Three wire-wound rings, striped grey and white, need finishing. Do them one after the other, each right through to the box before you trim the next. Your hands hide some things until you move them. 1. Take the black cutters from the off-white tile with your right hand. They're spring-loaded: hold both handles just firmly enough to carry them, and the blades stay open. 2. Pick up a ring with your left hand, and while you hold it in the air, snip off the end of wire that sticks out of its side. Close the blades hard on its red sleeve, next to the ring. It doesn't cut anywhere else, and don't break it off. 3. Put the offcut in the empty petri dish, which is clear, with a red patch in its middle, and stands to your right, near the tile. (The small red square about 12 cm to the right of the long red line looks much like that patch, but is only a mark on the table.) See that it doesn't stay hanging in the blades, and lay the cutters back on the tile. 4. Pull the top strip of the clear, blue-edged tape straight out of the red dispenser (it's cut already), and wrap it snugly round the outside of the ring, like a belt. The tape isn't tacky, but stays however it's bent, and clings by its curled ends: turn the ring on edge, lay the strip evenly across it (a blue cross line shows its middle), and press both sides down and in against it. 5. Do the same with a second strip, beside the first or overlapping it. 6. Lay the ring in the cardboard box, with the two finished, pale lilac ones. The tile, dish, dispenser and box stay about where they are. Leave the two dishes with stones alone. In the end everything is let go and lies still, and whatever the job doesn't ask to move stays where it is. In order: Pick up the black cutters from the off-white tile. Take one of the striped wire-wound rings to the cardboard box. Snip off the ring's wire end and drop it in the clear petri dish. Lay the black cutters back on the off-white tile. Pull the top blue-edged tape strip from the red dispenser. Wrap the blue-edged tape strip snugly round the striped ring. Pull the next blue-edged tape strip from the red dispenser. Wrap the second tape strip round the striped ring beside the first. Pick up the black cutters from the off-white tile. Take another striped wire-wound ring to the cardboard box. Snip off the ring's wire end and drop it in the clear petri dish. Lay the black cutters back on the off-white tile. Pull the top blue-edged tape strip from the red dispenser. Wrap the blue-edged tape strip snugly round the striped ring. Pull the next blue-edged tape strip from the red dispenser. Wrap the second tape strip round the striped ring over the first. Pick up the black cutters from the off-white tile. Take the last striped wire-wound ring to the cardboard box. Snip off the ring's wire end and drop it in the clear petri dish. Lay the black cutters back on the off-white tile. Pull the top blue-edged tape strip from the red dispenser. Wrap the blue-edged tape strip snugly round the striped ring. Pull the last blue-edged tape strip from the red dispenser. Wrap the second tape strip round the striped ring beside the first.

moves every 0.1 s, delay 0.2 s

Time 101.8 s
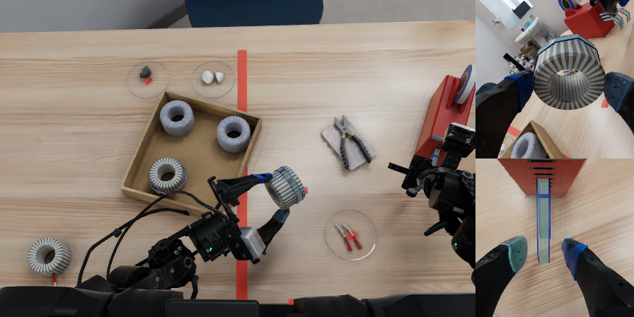C567 R582701325520586547592500460020e577631252 L512680311584500555541566437062e436647252

R501500500
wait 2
R499500495
R497500490
R491501477
R487500468
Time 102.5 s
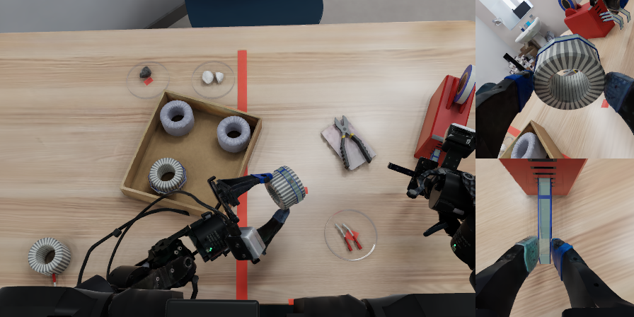C567 R581701323520586547592500460010e577631249 L512680311584500555541566437062e436647252

R489500474
R489499475
R488498472e498498475
R485500466e496498471
R484487466499497501500
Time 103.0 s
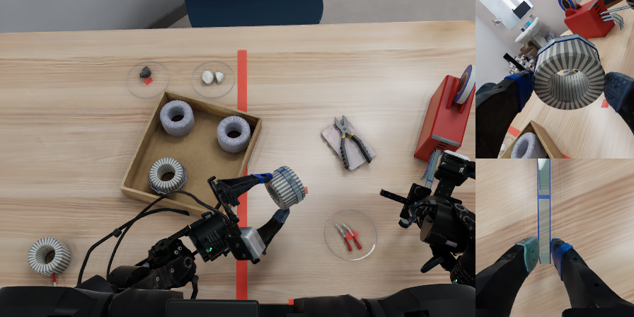C567 R576701310521585548592500461010e579627241 L512680311584500555541566437062e436647252

R485473468499494500500
R484461487501487500500
R479458501500483500500e514471497
R475464512500481500500e509483505
R470472515501481501500
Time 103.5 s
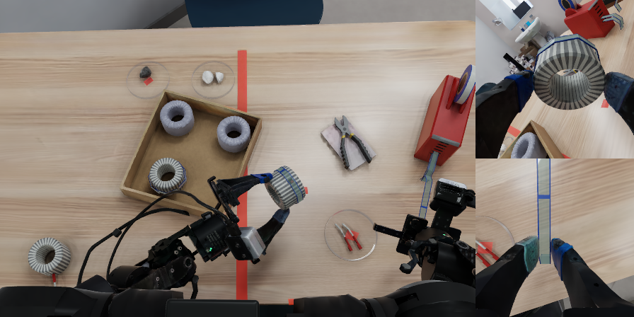C567 R569689299514587548596499474010e583619233 L512680311584500555541566437062e436647252

R468477516500481500500
R468474521502480500500
R468473522503480501500
R469474522502481500500e498510515
R469474522502481500500e495516516
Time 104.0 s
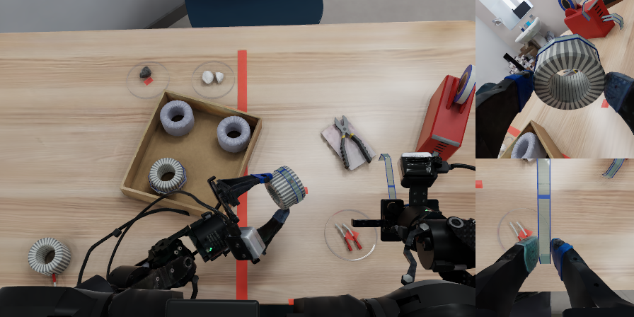C567 R554679304497588547600500506010e586615239 L512680311584500555541566437062e436647252

R467473522503481501500
R468474521503481501500
R467474520503481501500
R470482512503485501500
R476489505503489501500
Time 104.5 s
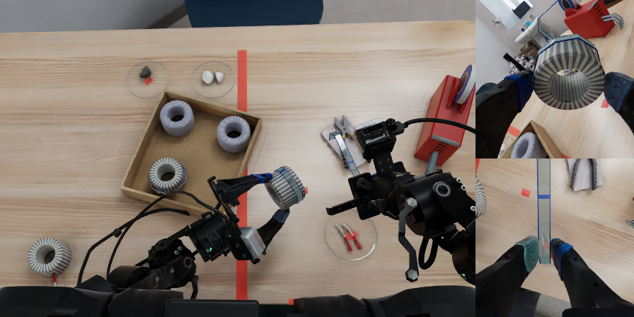C567 R539669311482589542592500538010e584621246 L512680311584500555541566437062e436647252

R480495499501491500500
R484494501502493500500
R486494502502495501500
R490496501502496500500
R491497500502497500500
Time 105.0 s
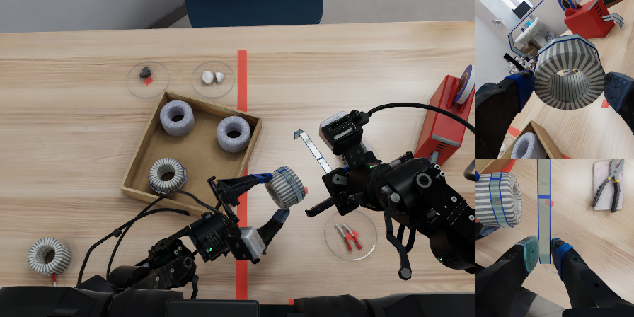C567 R530668311476589540587501550010e581626251 L512680311584500555541566437062e436647252

R491497499502497500500
R492497500502497501500
R492497500502497501500
R494497501
R495497501
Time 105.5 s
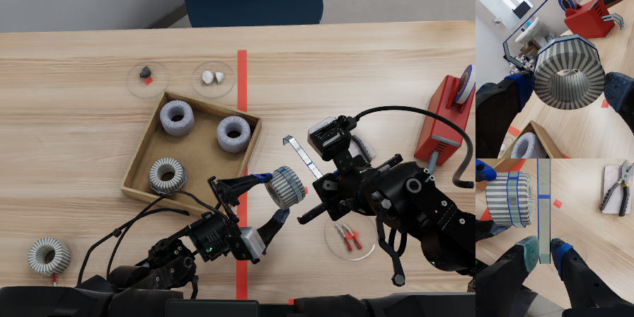C567 R527669309475589539584500554010e580627252 L512680311584500555541566437062e436647252

R498497503
R498496503
R498496503
R498496503
R499497503
R500498502
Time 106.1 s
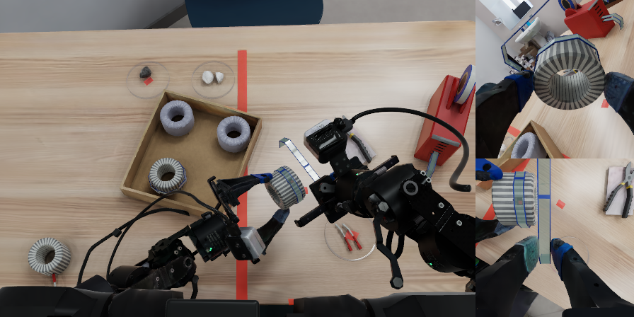C567 R526668309474588539584500555010e580627252 L512680311584500555541566437062e436647252

R500498501
hold
hold
hold
hold
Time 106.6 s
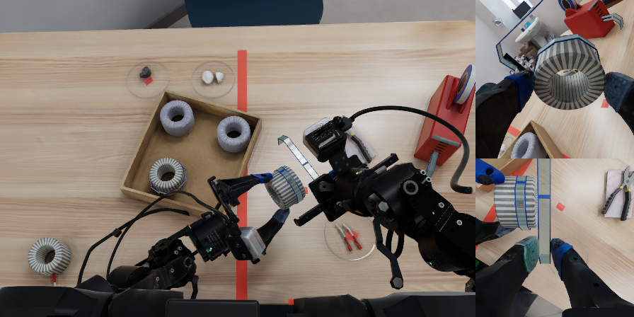C567 R526668309474588540584500555010e579628252 L512680311584500555541566437062e436647252

R493504497499500499500
R487507492
R482513489497500500500
R485516489
R491515493
R498513495
R500508496498501499518
